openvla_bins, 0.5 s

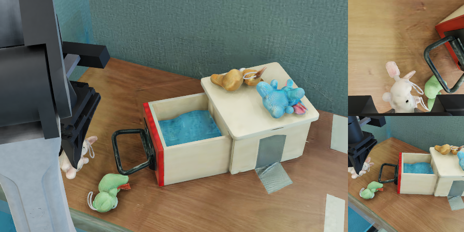R -169 71 787, 19 64 74, 92 14 -36, 26. Camera 652, 0 -72 -69

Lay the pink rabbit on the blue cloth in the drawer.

129 116 115 126 121 121 75
